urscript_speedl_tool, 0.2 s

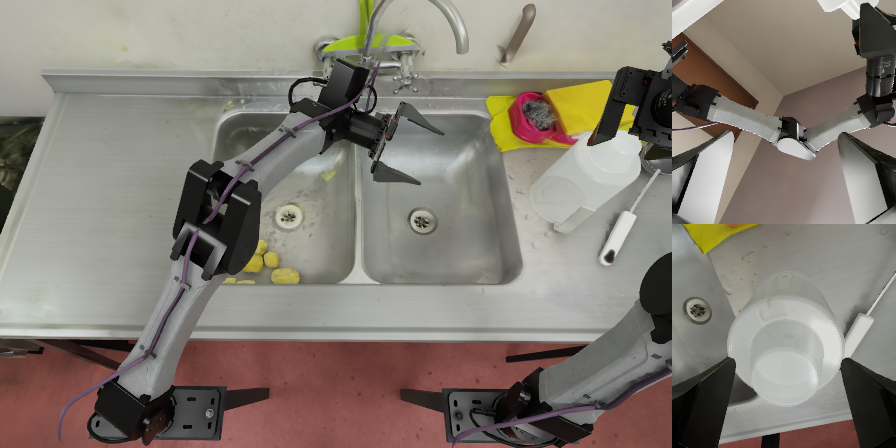R 469 508 356, 13 90 42, 95 1 -30, 87. L 154 550 359, 93 18 -32, 36 -65 67, 86. Camera 864, 0 92 39, 100 0 0

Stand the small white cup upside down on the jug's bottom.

speedl(in_tool([0.045, 0.001, -0.127, 0.00, 0.05, -0.01]), a=5) # right
rq_move(0) # right
speedl(in_tool([0.000, 0.000, 0.000, 0.00, 0.00, 0.00]), a=5) # left
rq_move(0) # left
